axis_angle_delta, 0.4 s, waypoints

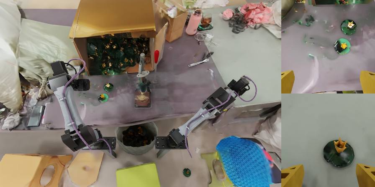R 387 -756 84, 56 -69 -45, -77 -64 2, 59. L 269 312 285, 52 0 -85, 1 -100 0, 75. Camera -192 -19 1002, 49 -2 -87, -1 -100 1

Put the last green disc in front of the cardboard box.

right position: -0.4 -1.6 -2.1; rotation: 0.70 0.21 -0.68 5.3; gripper: 6.1
left rotation: 0.42 -0.90 -0.11 0.1; gripper: 7.5
